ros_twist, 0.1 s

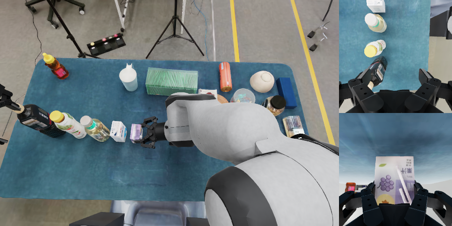R 438 86 52, 0 88 -47, -100 0 0, 55. L 358 376 365, -1 0 -100, -100 1 1, 85. Camera 230 -57 839, 37 1 -93, 6 -100 1

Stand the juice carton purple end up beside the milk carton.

right_twist: {linear: {x: 0.001, y: 0.001, z: 0.003}, angular: {x: 0.00, y: 0.00, z: 0.00}}
right_gripper: {position: 0.085}
left_twist: {linear: {x: 0.000, y: 0.000, z: 0.000}, angular: {x: 0.00, y: 0.00, z: 0.00}}
left_gripper: {position: 0.085}
